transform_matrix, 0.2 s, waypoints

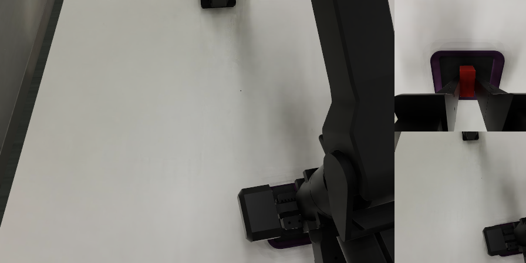R 414 90 28, 1 1 -100, 11 -99 -1, 16. Camera 479 -47 529, -36 -1 -93, 5 100 -3
matrix: 0.994 0.113 0.010 0.414 0.113 -0.994 0.007 0.090 0.011 -0.006 -1.000 0.028; gripper: 0.016

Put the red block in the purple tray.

matrix: 0.994 0.113 0.012 0.414 0.113 -0.994 0.007 0.090 0.013 -0.005 -1.000 0.024; gripper: 0.000
